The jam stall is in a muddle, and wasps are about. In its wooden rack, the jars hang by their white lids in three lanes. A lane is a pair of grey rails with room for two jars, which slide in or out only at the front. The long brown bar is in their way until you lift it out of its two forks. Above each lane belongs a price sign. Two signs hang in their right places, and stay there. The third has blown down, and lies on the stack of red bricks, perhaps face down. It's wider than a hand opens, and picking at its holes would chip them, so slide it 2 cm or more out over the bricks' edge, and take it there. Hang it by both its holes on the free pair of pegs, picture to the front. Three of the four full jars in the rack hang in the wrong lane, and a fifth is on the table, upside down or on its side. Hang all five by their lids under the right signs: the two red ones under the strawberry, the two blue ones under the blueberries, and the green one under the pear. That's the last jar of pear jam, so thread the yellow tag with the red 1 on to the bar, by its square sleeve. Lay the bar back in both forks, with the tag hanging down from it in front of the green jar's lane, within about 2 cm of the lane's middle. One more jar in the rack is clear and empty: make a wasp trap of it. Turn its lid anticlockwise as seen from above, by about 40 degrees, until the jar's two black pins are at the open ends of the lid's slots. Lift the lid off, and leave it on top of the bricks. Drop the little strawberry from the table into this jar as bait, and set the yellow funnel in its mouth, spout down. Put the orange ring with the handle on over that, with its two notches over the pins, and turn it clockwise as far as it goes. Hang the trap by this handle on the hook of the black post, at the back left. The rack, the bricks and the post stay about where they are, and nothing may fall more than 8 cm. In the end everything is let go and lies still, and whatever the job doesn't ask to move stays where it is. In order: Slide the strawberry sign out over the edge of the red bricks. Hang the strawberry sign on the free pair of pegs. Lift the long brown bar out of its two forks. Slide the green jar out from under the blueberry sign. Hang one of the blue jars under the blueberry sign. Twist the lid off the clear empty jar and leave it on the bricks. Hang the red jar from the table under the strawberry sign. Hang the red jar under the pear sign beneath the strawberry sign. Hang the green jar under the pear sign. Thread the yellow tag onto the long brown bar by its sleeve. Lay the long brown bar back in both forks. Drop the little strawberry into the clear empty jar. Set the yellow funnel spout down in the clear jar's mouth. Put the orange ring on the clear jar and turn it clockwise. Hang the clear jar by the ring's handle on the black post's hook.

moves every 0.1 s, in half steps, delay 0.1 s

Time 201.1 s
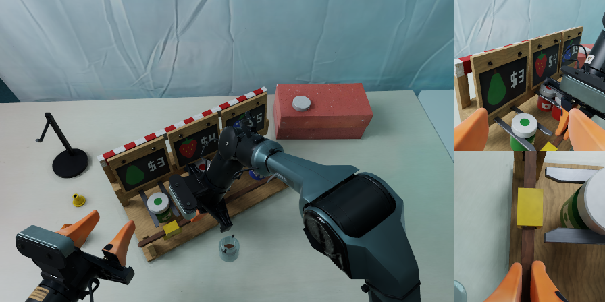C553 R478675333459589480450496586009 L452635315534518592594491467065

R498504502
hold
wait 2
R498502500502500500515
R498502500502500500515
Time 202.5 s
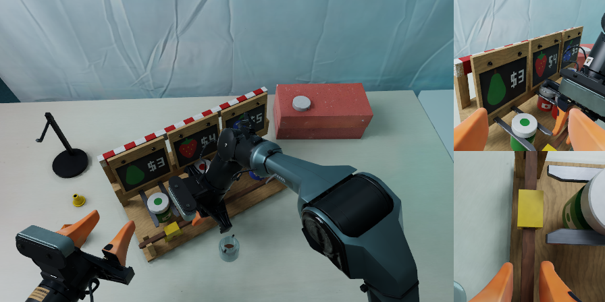C553 R479675332460589479449497586023 L452635315534518592594491467065

R557404518508516493513
R565418516511530487507
R570444508511538483500
R574470509509544483500
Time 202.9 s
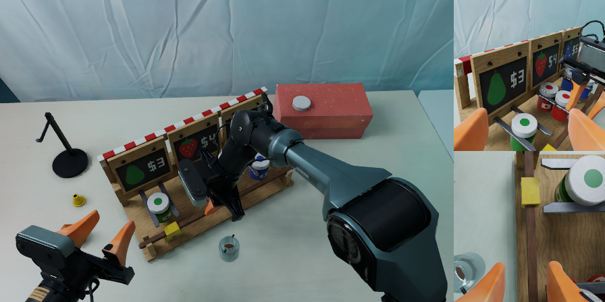C553 R487663334463592486457496590035 L452635315534518592594491467065

R573482515509548483500
R570488527509550487500
R570490533507552488500
R572494535507552490500
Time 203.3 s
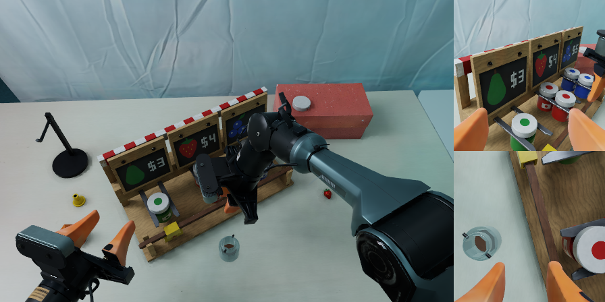C553 R498660335471596496480498598035 L452635315534518592594491467065

R572496537507552490500
R574500539505552490500
R572502539505552492500
R574506539504552494500
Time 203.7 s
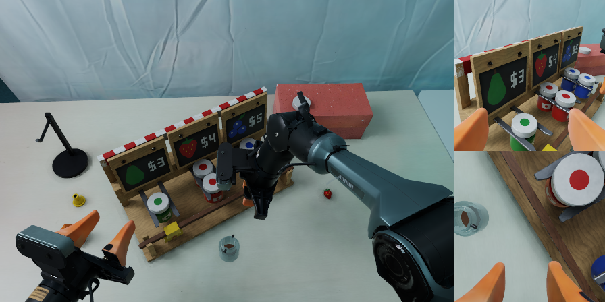C553 R509661340478597504508498600035 L452635315534518592594491467065

R574506539504552494500
R576508539502550494500
R576510539502550496500
R580516539500550496500
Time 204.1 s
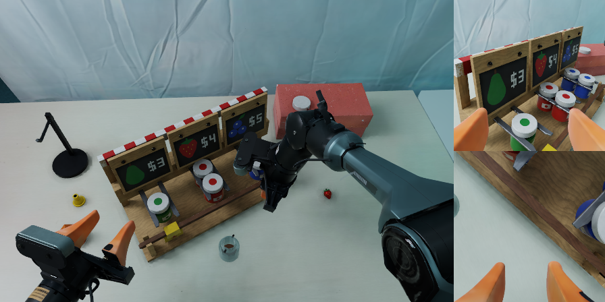C553 R520663346483598508535498594035 L452635315534518592594491467065

R580522537500552496500
R580526533498552496500
R582530531496552496500
R582532529496550496500
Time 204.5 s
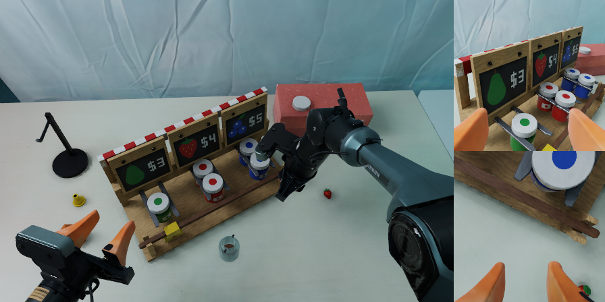C553 R532666351488599511560498580035 L452635315534518592594491467065

R584532527496550496500
R582530527498548498500
R575526525498544498500
R561520522500536498500
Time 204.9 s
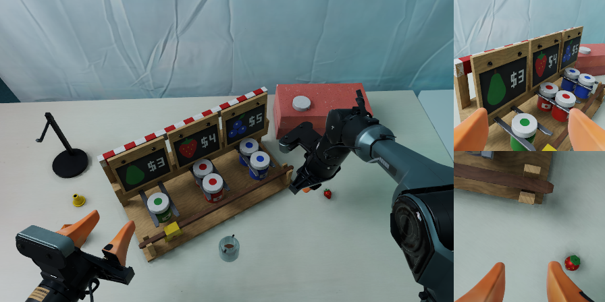C553 R545671354493599508579500561035 L452635315534518592594491467065

R549516519500528498500
R541510521502522498500
R537508520504520498500
R531506518504516498500
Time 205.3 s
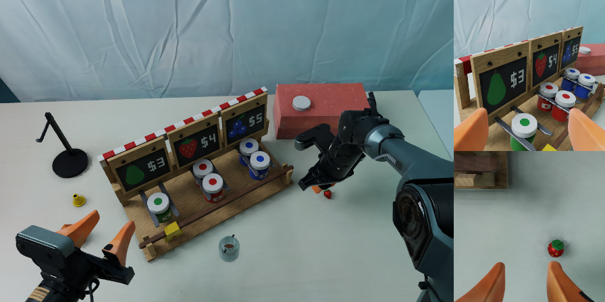C553 R552675355495600506588501547035 L452635315534518592594491467065

R527504518504514498500
R523504518504512500500
R523504518504512500500
R523504516504510498500
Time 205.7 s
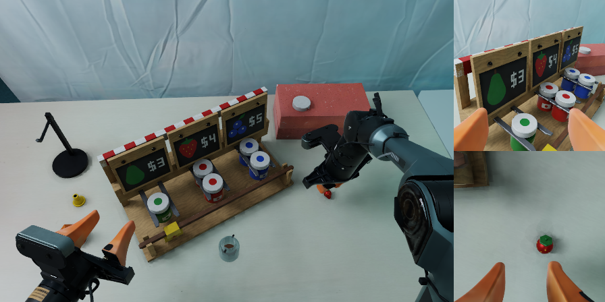C553 R556676356496600505591501541035 L452635315534518592594491467065

R523504516504512498500
R517500515506508498500
R513498515506504498500
R511496515506502498500
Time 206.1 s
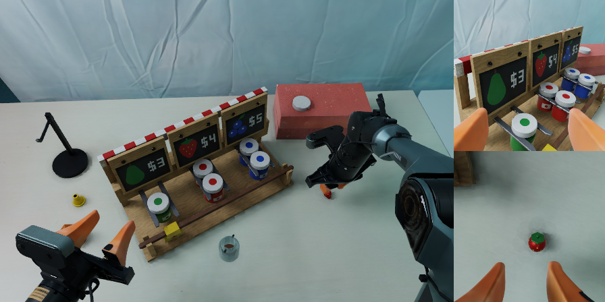C553 R558677356497600505593501537035 L452635315534518592594491467065

R509496515506502498500
R509496515506502498500
R509496513
R507498510
R503498508
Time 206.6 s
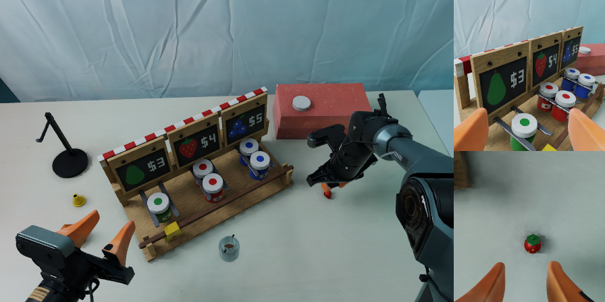C553 R559677357497600506593500536035 L452635315534518592594491467065

R502498504
hold
hold
hold
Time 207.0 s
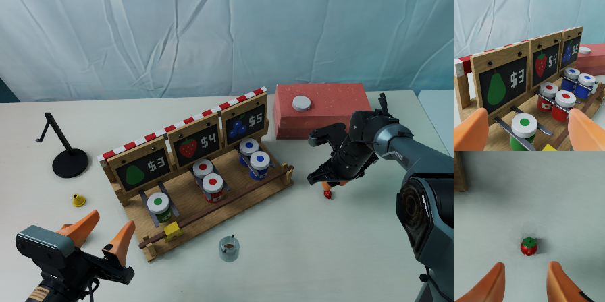C553 R559677358497600508593500536035 L452635315534518592594491467065

R500506500500494502500
R500514500502490502500
R502530502504478502500
R500542500506470502500
R498538494502476504500
R495536492500482504500
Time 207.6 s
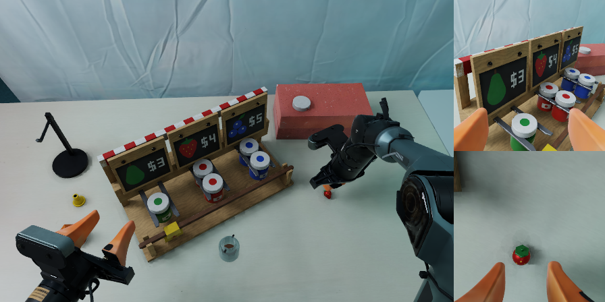C553 R560680359496599511589498545035 L452635315534518592594491467065

R495532492500488504500
R495532492500490502500
R495528492500492502500
R495526492498494502500
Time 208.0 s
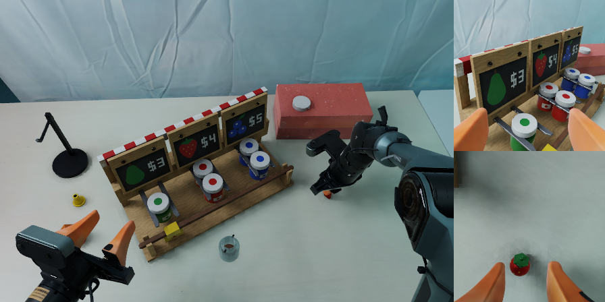C553 R560684360495599512586498551035 L452635315534518592594491467065

R495524492
R495526490
R495526490
R493522490
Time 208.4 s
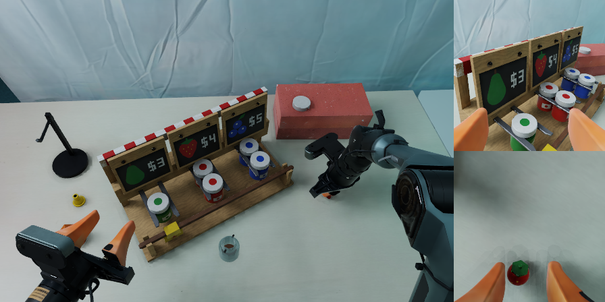C553 R560687360494599512585498553035 L452635315534518592594491467065

R493514490
R493510488
R493508488
R493508488
R493508488
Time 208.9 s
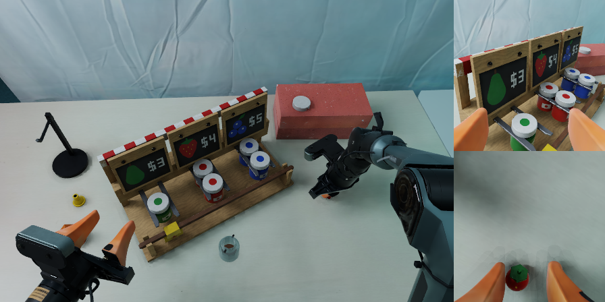C553 R560689360494599512585498553035 L452635315534518592594491467065

R495506490
R496504494
R496502498
hold
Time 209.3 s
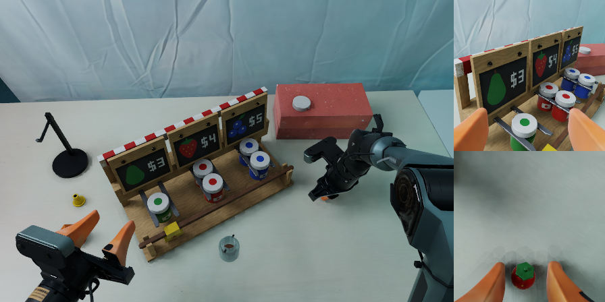C553 R560689359494599511585500553035 L452635315534518592594491467065

hold
R500500500500500500478
R500500500500500500478
R500500500500500500487
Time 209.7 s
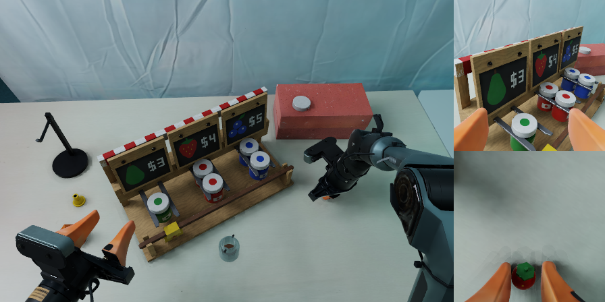C553 R559689359493599511585500553022 L452635315534518592594491467065

R500500500500500500495
R500500500500500500495
R500500500500500500495
R500500500500500500505
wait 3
R500476500
R500452498
R481438491511502491500
R461428489523504481500
